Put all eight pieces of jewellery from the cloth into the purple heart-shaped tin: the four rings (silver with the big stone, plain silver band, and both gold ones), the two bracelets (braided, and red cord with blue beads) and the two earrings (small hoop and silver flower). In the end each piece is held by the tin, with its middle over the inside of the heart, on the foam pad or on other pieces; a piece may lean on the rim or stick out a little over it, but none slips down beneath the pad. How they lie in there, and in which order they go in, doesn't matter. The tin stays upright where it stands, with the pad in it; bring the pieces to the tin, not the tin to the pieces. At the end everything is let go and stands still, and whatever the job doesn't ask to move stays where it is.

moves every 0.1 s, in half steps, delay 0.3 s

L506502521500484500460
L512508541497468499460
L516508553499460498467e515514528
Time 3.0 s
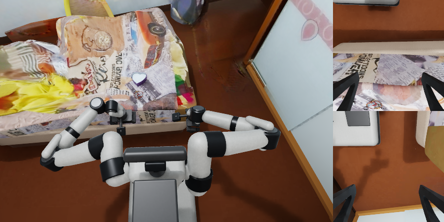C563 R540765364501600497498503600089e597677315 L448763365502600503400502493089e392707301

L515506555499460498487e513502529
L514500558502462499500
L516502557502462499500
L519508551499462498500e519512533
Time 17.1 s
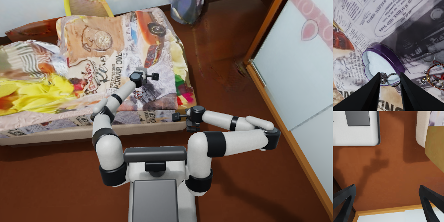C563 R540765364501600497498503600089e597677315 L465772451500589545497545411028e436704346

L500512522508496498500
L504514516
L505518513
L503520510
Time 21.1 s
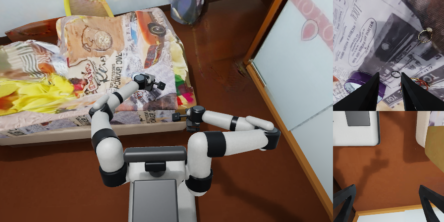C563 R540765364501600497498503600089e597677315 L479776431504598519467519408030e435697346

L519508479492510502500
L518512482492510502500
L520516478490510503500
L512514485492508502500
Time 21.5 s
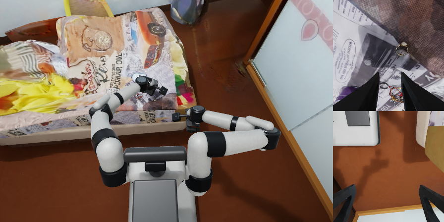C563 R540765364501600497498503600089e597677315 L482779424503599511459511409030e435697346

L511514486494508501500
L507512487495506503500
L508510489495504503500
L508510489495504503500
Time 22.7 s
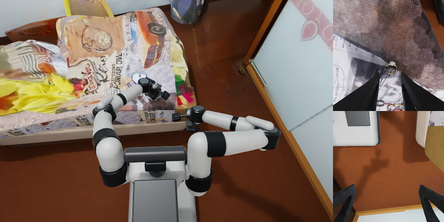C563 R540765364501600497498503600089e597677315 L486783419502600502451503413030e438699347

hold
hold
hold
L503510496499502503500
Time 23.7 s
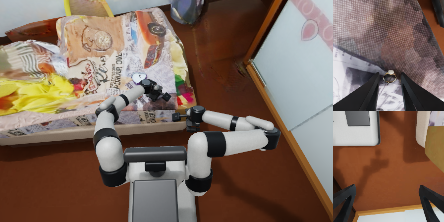C563 R540765364501600497498503600089e597677315 L487787418500600500450500413030e440700348

L497508499500500500483
L497506499500500500492
L496504500
L498504501
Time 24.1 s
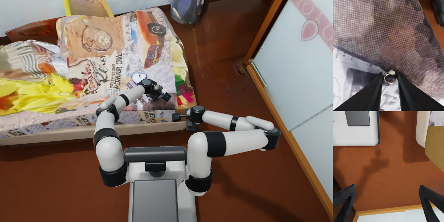C563 R540765364501600497498503600089e597677315 L487787418500600500450500413017e441701348

L498504501
L496494500500498500506
L496486500
L500470500
L498456501
L500444504
L497444504
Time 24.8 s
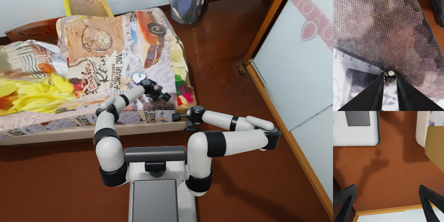C563 R540765364501600497498503600089e597677315 L487786418501600499450500413017e440700348

L496466500
L496484500
L496494497
L498496496
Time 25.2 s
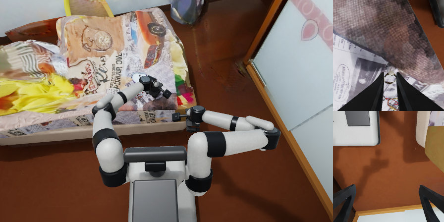C563 R540765364501600497498503600089e597677315 L487777419501600500450501413017e438696347

L499496498
L499494498
L499496498
hold
hold
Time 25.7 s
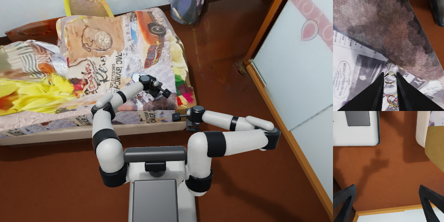C563 R540765364501600497498503600089e597677315 L487777418501600500450500413017e438695347

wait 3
L489490523510492497500
L476480546521482496500
L462480562529476494500
L458484567528476493500
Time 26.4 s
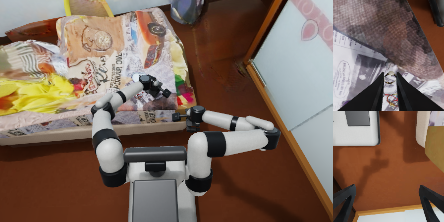C563 R540765364501600497498503600089e597677315 L486777419501600501452501412017e437695347

L456490563528476493500
L457498560529476494500
L451506559527474495500
L451506559526476493500
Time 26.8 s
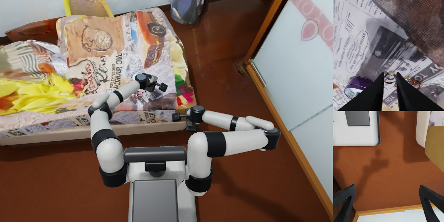C563 R540765364501600497498503600089e597677315 L480772432504598521467521408017e434695346

L452506560526476493500
L455510557526476493500
L457516556526476493500
L465520554526478493500
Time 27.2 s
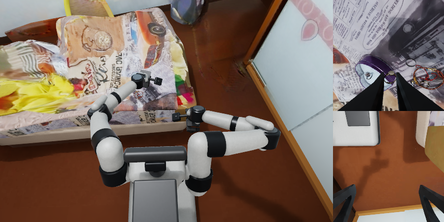C563 R540765364501600497498503600089e597677315 L469772443502592539484539409017e434699346

L482516531516486496500e516532501
L487520522508492498500e520524503
L487522527505496497500
L500500500500500500500
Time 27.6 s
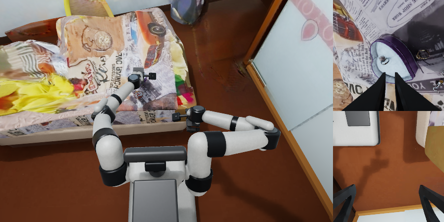C563 R540765364501600497498503600089e597677315 L460774453497584554500554416013e436703347

L500500500500500500500
L501502506
L489500510
hold
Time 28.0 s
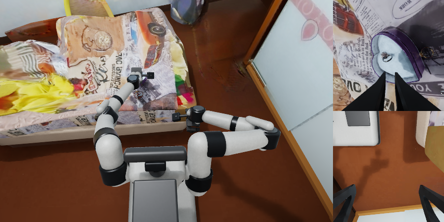C563 R540765364501600497498503600089e597677315 L460776455498584554501554416013e439706347

hold
L507508483494492505493
L518514466487482509493
L528510472488490504500
L538506483494494501505
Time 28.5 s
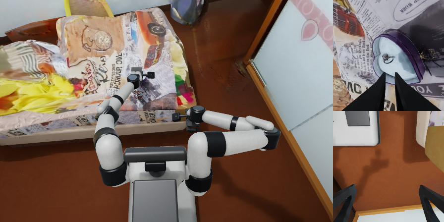C563 R540765364501600497498503600089e597677315 L457777455494584553503554416007e440705347

L524510481491490505500
L521518476489488505500
L521514485493494504500
L510514493495494503500
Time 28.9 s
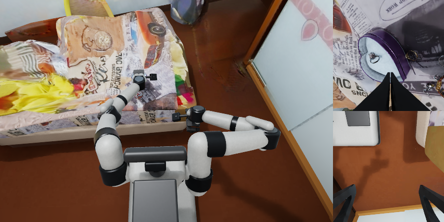C563 R540765364501600497498503600089e597677315 L461779449486588546510547412001e443706348

L500518496493494504500
L504516498495494503500
L511512499496496500500
L513512498496496500500
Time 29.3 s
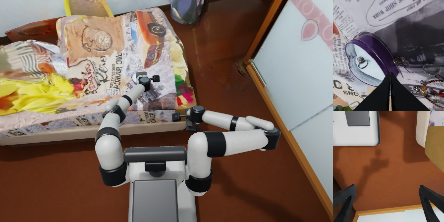C563 R540765364501600497498503600089e597677315 L462782447481589541513543411001e448706349

L510514497
L509516495496498500500
L507516496496496500500
L509512495
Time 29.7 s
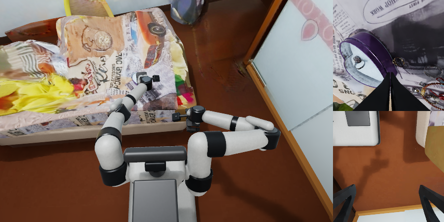C563 R540765364501600497498503600089e597677315 L462784448478590538515542410001e453705350

L514508497
L510504497
L507504496
L503504496
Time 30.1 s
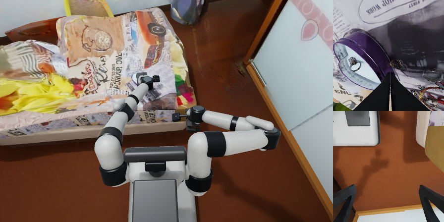C563 R540765364501600497498503600089e597677315 L462785448477590537517541410001e457705351

L504504498
L504504498
L504502498
hold
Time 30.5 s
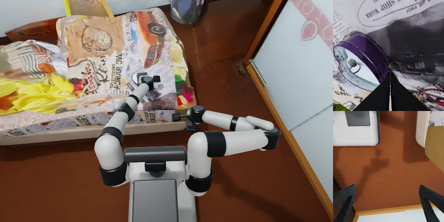C563 R540765364501600497498503600089e597677315 L463786447477590536517540410001e458705351

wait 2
L500508500
L500514500
L503518501
L504514503
L505508502
L504508503
L500508504
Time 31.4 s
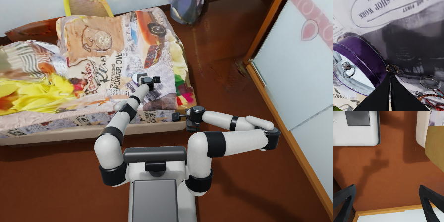C563 R540765364501600497498503600089e597677315 L463789447477591535517540410001e459707351

L499510503
L504510498
L504506500
L504504500
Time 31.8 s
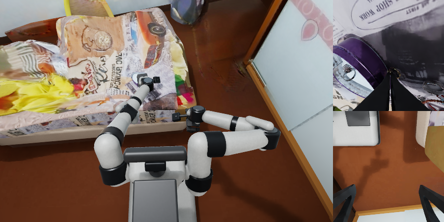C563 R540765364501600497498503600089e597677315 L462790448477590536517540410001e460708351

L505506497
L505506497
L504506495
L504506495
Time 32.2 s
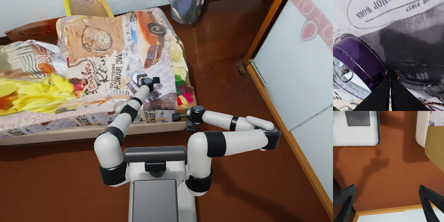C563 R540765364501600497498503600089e597677315 L462790448476590536517541410001e461709351

hold
hold
hold
L503500496
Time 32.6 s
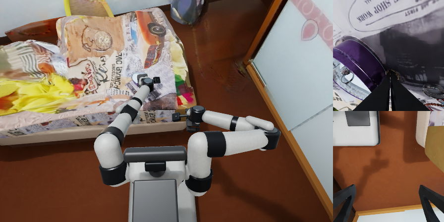C563 R540765364501600497498503600089e597677315 L463790448477590536517540410001e461709351

L506498495498500501500
L510496488
L512496485
L517494485
L515496481
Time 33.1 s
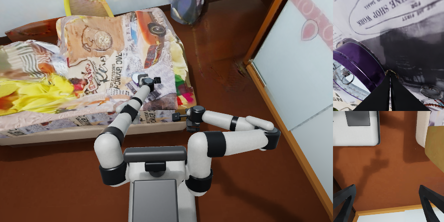C563 R540765364501600497498503600089e597677315 L464790447477590536516540410001e461708351

L516496478
L517498476497498499505
L520500474497500499505
L522498473498500496505
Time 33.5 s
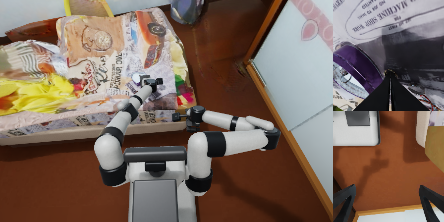C563 R540765364501600497498503600089e597677315 L468788444476590536516540410000e460705351

L524498472498500496505
L521500471497500499505
L518500473498500501505
L515500472500500500505
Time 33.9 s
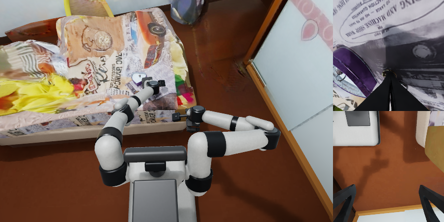C563 R540765364501600497498503600089e597677315 L472788439477591536517540410000e456705350

L510500475500500500505
L504502478498500501505
L498494487499498503505
L495484496499500503505
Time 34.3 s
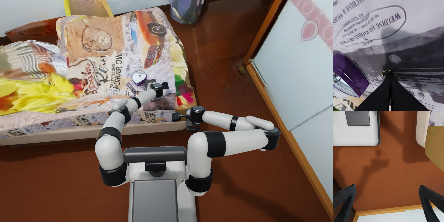C563 R540765364501600497498503600089e597677315 L477787434479591536516540410000e453706349

L494484501495514498505
L491486505488526495505
L484486508488532495531
L482484509489532497531
